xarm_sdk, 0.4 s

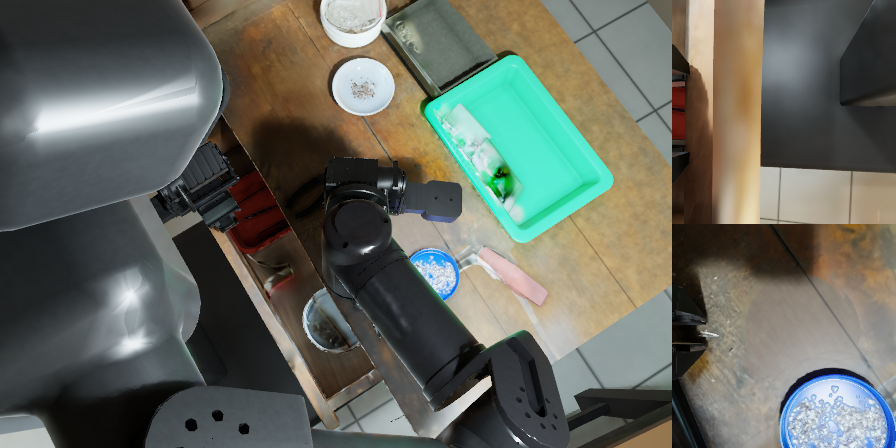R 279 -45 18, 0 0 -100, -59 -81 0, 14. L 108 109 -62, 2 1 -100, -3 100 0, 41. Camera 126 -227 961, 13 21 -97, 85 -52 0
right.set_servo_cartesian([278.9, -45.0, 18.0, -179.8, 0.0, -35.9])
right.set_gripper_position(111)
left.set_servo_cartesian([108.2, 109.5, -62.3, 179.7, 1.1, -178.4])
left.set_gripper_position(327)

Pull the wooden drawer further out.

right.set_servo_cartesian([277.6, -44.3, 17.5, -179.8, 0.2, -35.9])
right.set_gripper_position(100)
left.set_servo_cartesian([94.0, 108.7, -62.5, 179.9, 0.3, -178.5])
left.set_gripper_position(318)
